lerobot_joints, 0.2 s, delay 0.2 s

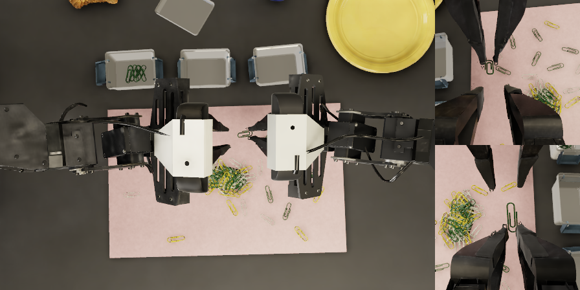R joints -8 -4 37 -2 14 -10, 66 -44 148, 10 70 -71, 99 -1 14, 8. L joints 6 0 29 1 15 10, 58 2 165, 9 -72 -69, -99 1 -13, 17. Camera 3 -3 862, 7 2 -100, 0 -100 -2
{"right_j1.pos": -8.1, "right_j2.pos": -4.1, "right_j3.pos": 37.4, "right_j4.pos": -1.7, "right_j5.pos": 13.6, "right_j6.pos": -10.3, "right_grip.pos": 12, "left_j1.pos": 6.0, "left_j2.pos": -0.3, "left_j3.pos": 29.3, "left_j4.pos": 0.6, "left_j5.pos": 14.8, "left_j6.pos": 10.3, "left_grip.pos": 27}

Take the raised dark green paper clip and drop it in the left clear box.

{"right_j1.pos": -8.1, "right_j2.pos": -4.1, "right_j3.pos": 37.4, "right_j4.pos": -1.7, "right_j5.pos": 13.6, "right_j6.pos": -10.3, "right_grip.pos": 5, "left_j1.pos": 6.3, "left_j2.pos": 2.5, "left_j3.pos": 27.3, "left_j4.pos": 0.1, "left_j5.pos": 13.3, "left_j6.pos": 10.6, "left_grip.pos": 28}
